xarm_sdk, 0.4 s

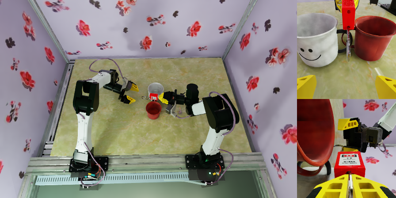R 336 -85 111, 23 97 -13, 6 12 99, 3. L 378 65 73, -25 -92 -31, -97 26 1, 69. Camera -162 -8 947, 51 -1 -86, -2 -100 0
right.set_servo_cartesian([336.4, -85.4, 111.3, 97.4, -1.9, 166.6])
right.set_gripper_position(26)
left.set_servo_cartesian([378.3, 64.8, 73.4, 177.6, -71.6, -102.8])
left.set_gripper_position(625)

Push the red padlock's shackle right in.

right.set_servo_cartesian([336.5, -84.5, 104.9, 97.0, 0.3, 167.1])
right.set_gripper_position(0)
left.set_servo_cartesian([378.4, 64.7, 73.6, 177.6, -71.8, -102.8])
left.set_gripper_position(632)
